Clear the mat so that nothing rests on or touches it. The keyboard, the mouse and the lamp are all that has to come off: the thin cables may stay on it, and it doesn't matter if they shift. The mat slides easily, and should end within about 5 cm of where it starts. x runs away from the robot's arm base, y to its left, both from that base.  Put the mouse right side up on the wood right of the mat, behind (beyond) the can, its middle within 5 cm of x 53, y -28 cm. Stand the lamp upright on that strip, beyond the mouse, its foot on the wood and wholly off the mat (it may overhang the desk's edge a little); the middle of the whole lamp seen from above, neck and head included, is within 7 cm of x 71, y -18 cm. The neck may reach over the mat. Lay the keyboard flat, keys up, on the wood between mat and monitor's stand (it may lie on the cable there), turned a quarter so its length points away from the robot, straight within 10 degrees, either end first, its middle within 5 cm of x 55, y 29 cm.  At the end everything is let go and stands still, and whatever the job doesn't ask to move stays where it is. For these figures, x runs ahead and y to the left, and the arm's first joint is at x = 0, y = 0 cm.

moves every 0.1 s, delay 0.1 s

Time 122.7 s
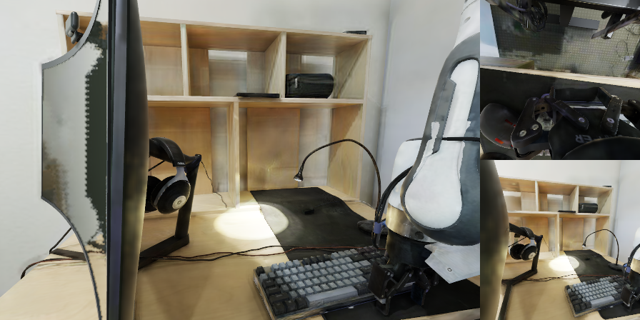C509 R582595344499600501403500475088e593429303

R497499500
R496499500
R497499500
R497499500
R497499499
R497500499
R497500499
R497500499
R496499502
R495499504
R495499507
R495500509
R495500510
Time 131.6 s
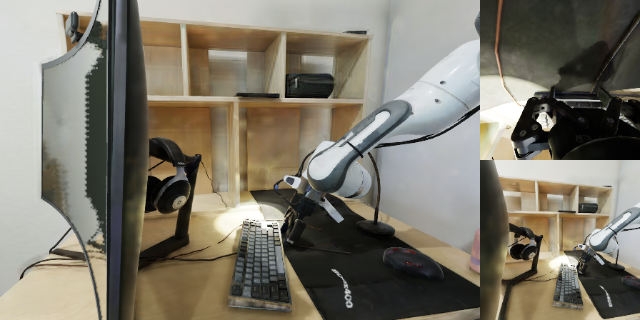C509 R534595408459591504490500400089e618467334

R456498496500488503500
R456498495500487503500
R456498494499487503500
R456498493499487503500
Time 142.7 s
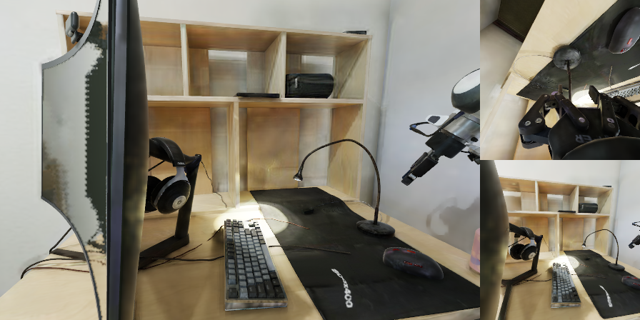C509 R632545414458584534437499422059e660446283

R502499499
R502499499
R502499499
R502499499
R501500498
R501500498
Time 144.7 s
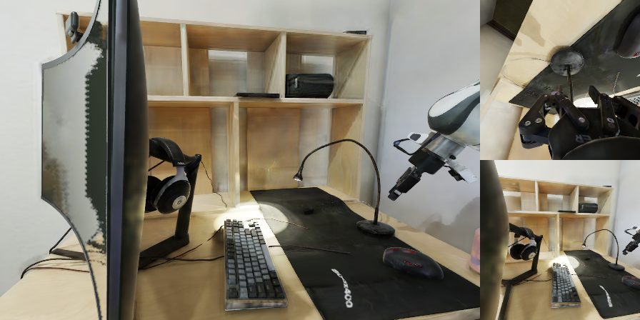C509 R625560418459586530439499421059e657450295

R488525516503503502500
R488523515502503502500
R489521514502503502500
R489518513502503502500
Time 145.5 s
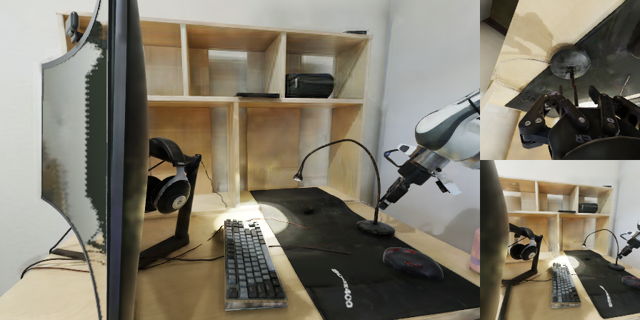C509 R621569422459586531439499421059e657456302

R491514510502503502500
R492512508502503502500
R493510507502503502500
R493508506502503502460
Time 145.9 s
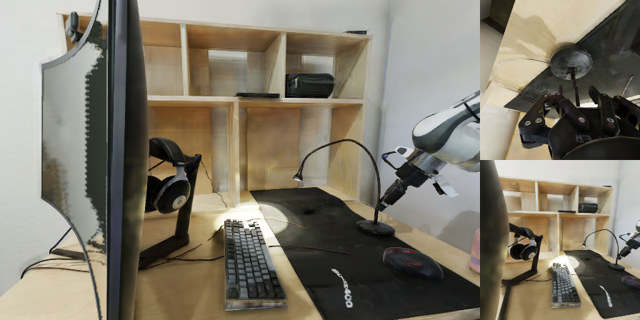C509 R620571423459586531439499421059e657457303

R494507506502502502460
R494507506502502501460
R494507506502502501460
R493507505502502502464
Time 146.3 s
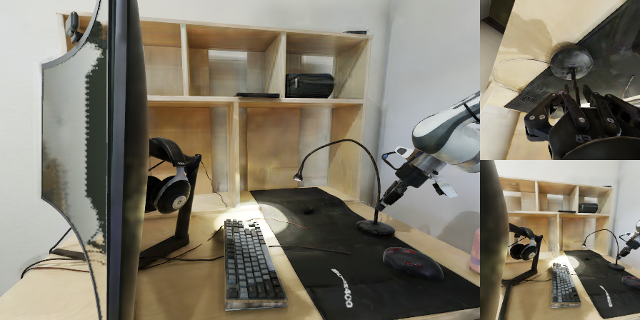C509 R620571424459586531439500421031e657457303

R493507505502503502474
R494507505502503502484
R494507505502503502490
R494507505502503502490
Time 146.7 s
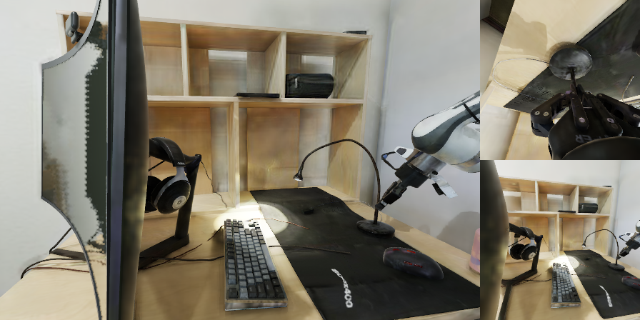C509 R620571424459586531439500421011e657457304

R494507505502503502490
R494507505502503502490
R494507505502502502490
R494507505502502502490
R494507505502502502490
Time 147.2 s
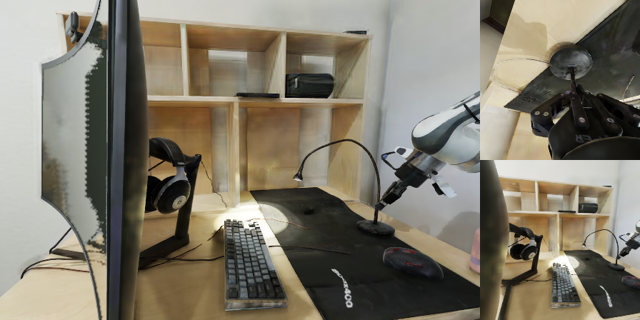C509 R620571424459586531439500421011e657457303

R494507505502502502490
R494507505502502502490
R494507505502502502490
R494507505502502502490
R494507505502502502490
R494507505502502502490
R494507505502502502490
R494507505502502502490
R494507505502502502490
R494507505502502502490
R494507505502502502490
R494507505502502502490
R494507505502502502490
R495497504502502502490
R496488503502502502490
R503475505502502502490
R510461507502502502490
R521462515502502502490
R531466522
R530474523
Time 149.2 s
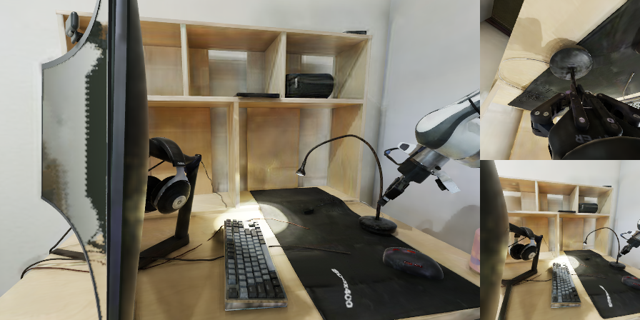C509 R624567425459586532438500422011e658457302

R531481528
R531487531502499502490
R527491531502499503490
R530494534502499503490
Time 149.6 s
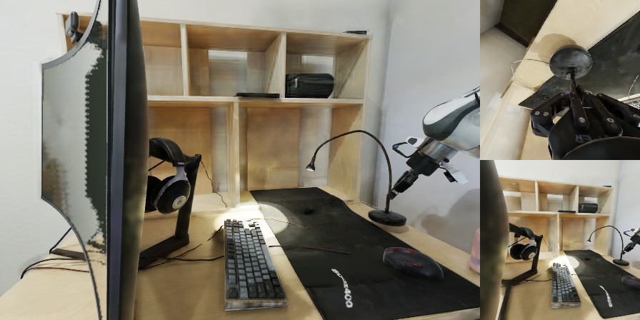C509 R635563430461586532437500422011e659459302

R530495535502499503490
R525494532502499502490
R520498529502500502490
R516502525502500502490
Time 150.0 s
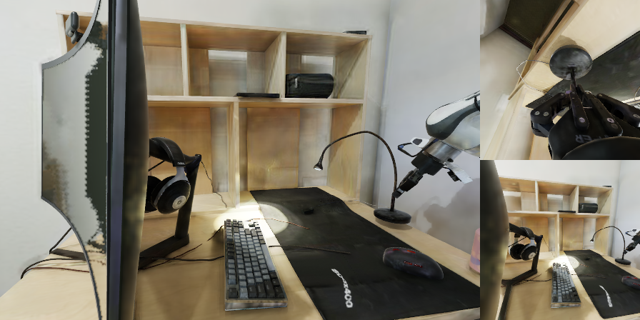C509 R644564437460586532437499422011e660465306

R509501519502499502490
R505503514502499502490
R502504510502499502490
R501505508
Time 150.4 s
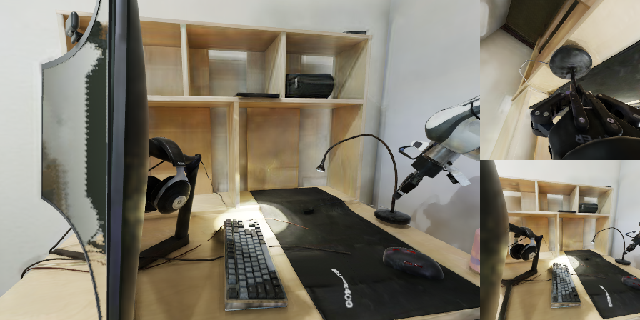C509 R647568440460586532437499423011e660470309

R501504507
R501500508
R501499509
R501498509
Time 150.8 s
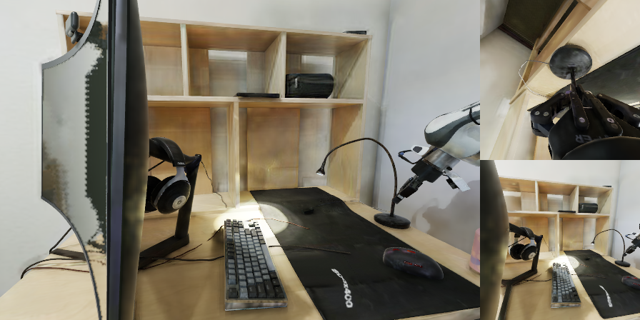C509 R647571440459586531437498422011e661472310

R501499509
R501501508
R501504507
R501504507
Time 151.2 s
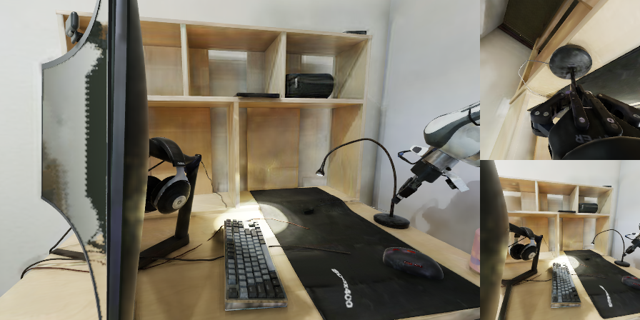C509 R647572441459586531437498422011e660473310

R502504506
R502504506
R502504506
R502504506
R502504506
R501504505
R501504504
R500504503
R500504503
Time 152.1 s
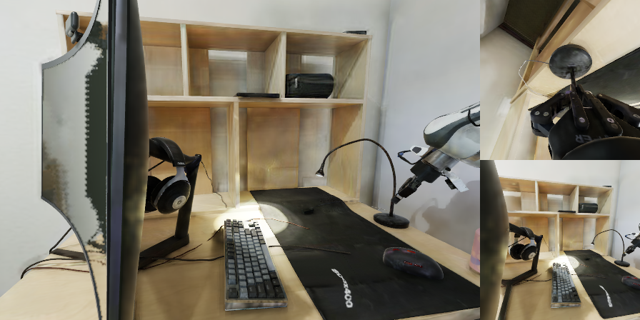C509 R647572442459585532437499422011e661474311

R500504503
R500504502
R500504502
R500504502
R500504502
R500504502
R500504502
R499504502
R499504501
R499504500
R499504500
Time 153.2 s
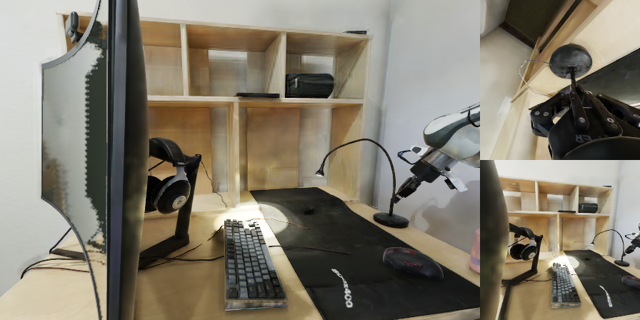C509 R647572442459585533437500422011e661474311

R499504499
R499504499500500500538
R499504499500500500538
R499503499500500500536
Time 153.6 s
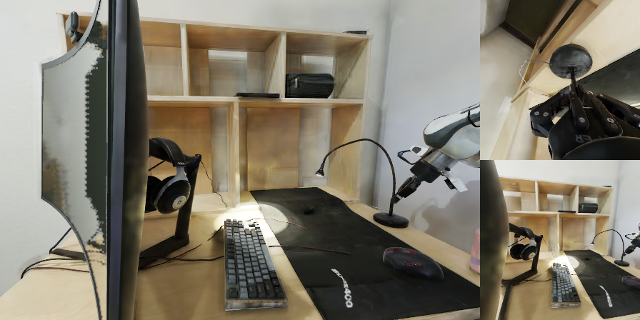C509 R647572442459585533437500422017e661475311

R498502498500500501527
R498499498500500500518
R498498498500500500509
R498497497
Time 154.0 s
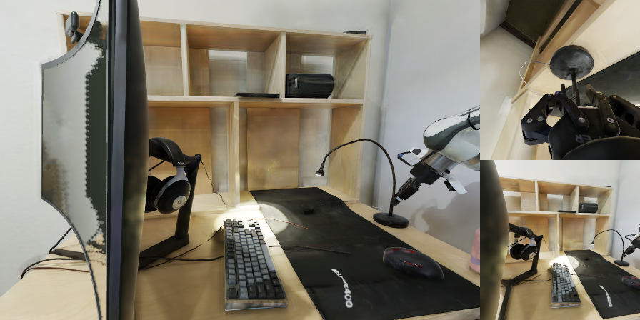C509 R647573443459585534437500422049e661476311

R498498497
R498498496
R498498496
R498498496
R498498496
R498498496
R502489493
R506481490
R512467482
R518456473
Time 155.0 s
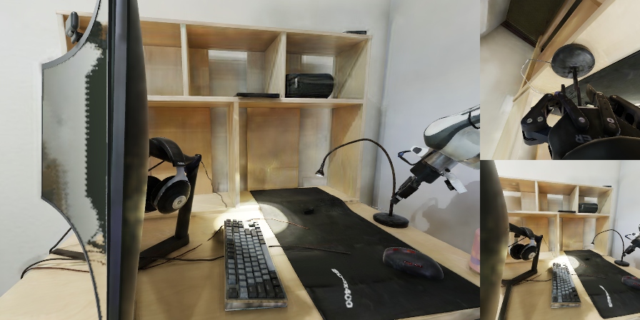C509 R648571444459584535437501423049e661475310

R509459458495498497505
R498467446492497495505
R488478443490496494500
R477490441489496493506
